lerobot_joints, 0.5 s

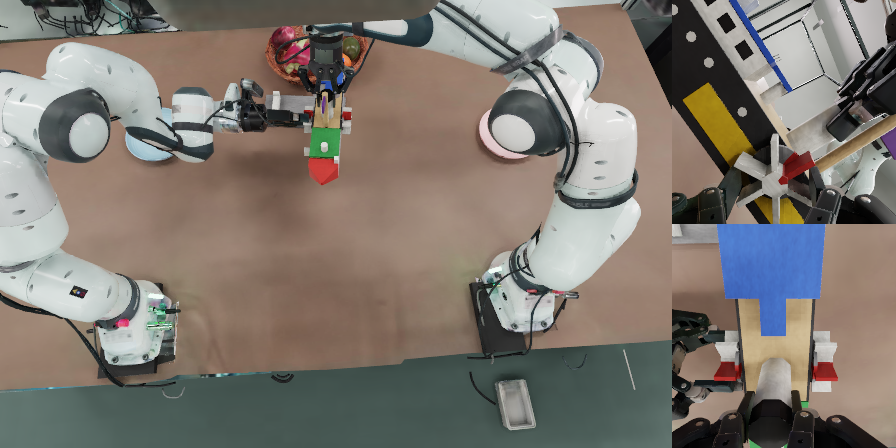R joints 36 29 8 -75 12 91 49, 422 -36 295, -37 4 -93, -12 -99 0, 31. L joints -26 29 -4 -122 -108 101 91, 424 19 221, -13 -99 1, -42 7 90, 57. Camera -203 -15 1121, 34 -2 -94, -8 -100 -1
{"right_j1.pos": 36.2, "right_j2.pos": 29.3, "right_j3.pos": 7.8, "right_j4.pos": -75.1, "right_j5.pos": 12.4, "right_j6.pos": 91.0, "right_j7.pos": 49.4, "right_grip.pos": 36, "left_j1.pos": -25.7, "left_j2.pos": 29.3, "left_j3.pos": -3.7, "left_j4.pos": -121.6, "left_j5.pos": -108.3, "left_j6.pos": 101.0, "left_j7.pos": 90.6, "left_grip.pos": 66}

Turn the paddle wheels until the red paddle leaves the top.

{"right_j1.pos": 36.2, "right_j2.pos": 29.3, "right_j3.pos": 7.7, "right_j4.pos": -75.1, "right_j5.pos": 12.4, "right_j6.pos": 90.9, "right_j7.pos": 49.4, "right_grip.pos": 0, "left_j1.pos": -24.8, "left_j2.pos": 29.2, "left_j3.pos": -4.6, "left_j4.pos": -121.8, "left_j5.pos": -107.9, "left_j6.pos": 101.4, "left_j7.pos": 52.6, "left_grip.pos": 66}
